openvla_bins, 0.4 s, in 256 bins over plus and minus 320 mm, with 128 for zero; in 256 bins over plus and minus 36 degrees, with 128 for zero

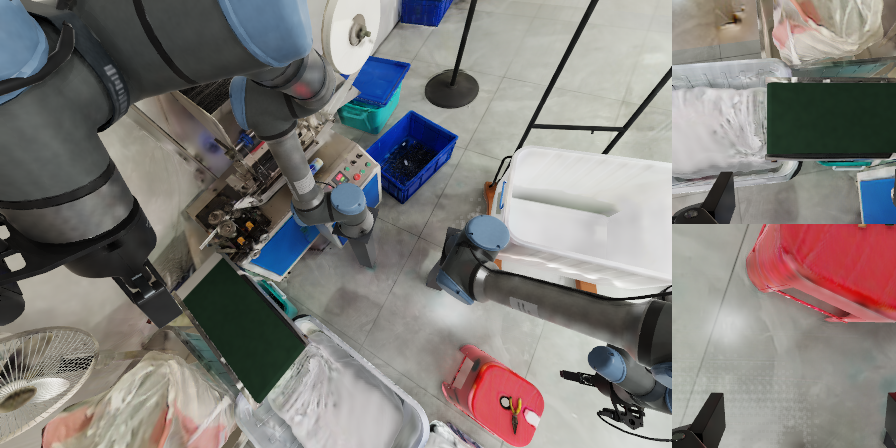R 848 542 864, 4 39 92, -98 -16 11, 88. L -255 101 341, -19 65 73, -75 -58 32, 87. Camera 1658, -19 -37 -91

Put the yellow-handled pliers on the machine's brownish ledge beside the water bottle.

98 166 138 132 148 126 255 128 128 128 128 128 128 254
